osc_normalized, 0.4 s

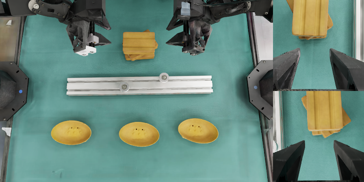R 137 -98 167, 6 58 -81, 100 -5 4, 38. L 138 88 169, 6 -58 -81, -100 -3 -5, 39. Camera -130 0 681, 20 0 -98, 0 -100 -1

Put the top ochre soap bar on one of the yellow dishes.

[0.054, 0.034, -0.137, -0.102, 0.052, 0.027, -0.14, 0.050, -0.044, -0.134, 0.103, 0.037, -0.043, -0.16]
